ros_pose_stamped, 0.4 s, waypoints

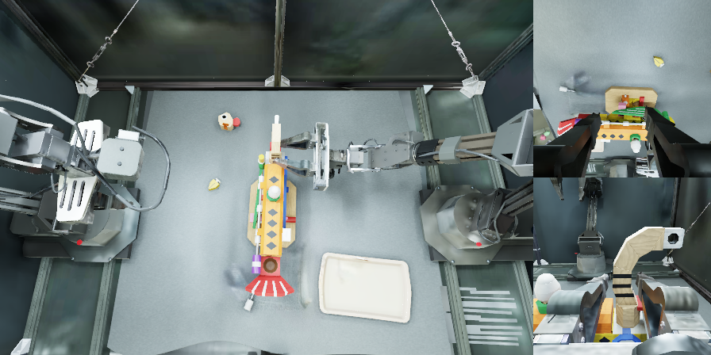R 126 6 193, 4 100 1, 100 -4 -1, 30. L 3 273 315, -1 -30 -95, 100 0 -1, 39. Camera -146 29 828, 32 1 -95, 1 -100 0
right_pose: {position: {x: 0.1261, y: 0.0060, z: 0.1928}, orientation: {x: -0.511, y: -0.485, z: -0.510, w: 0.493}}
right_gripper: {position: 0.0303}
left_pose: {position: {x: 0.0031, y: 0.2727, z: 0.3155}, orientation: {x: 0.698, y: 0.699, z: -0.112, w: 0.106}}
left_gripper: {position: 0.0392}

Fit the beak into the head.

right_pose: {position: {x: 0.1263, y: -0.0303, z: 0.1960}, orientation: {x: -0.505, y: -0.487, z: -0.517, w: 0.491}}
right_gripper: {position: 0.0301}
left_pose: {position: {x: 0.0030, y: 0.2725, z: 0.3157}, orientation: {x: 0.697, y: 0.700, z: -0.113, w: 0.106}}
left_gripper: {position: 0.0397}
